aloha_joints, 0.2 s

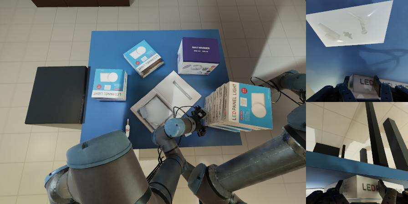R joints 44 -46 83 -72 -73 -168, 470 -490 17, -34 77 -54, -92 -40 0, 72. L joints 25 -47 113 -202 -101 11, 376 -301 20, 13 -73 -67, 98 17 0, 52. Camera 304 15 767, 26 -3 -96, -4 -100 2
[0.440, -0.825, 1.972, -3.526, -1.763, 0.191, 0.60, 0.771, -0.804, 1.444, -1.255, -1.279, -2.928, 0.82]

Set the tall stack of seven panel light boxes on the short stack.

[0.438, -0.836, 1.972, -3.527, -1.759, 0.194, 0.59, 0.772, -0.812, 1.449, -1.248, -1.277, -2.928, 0.82]
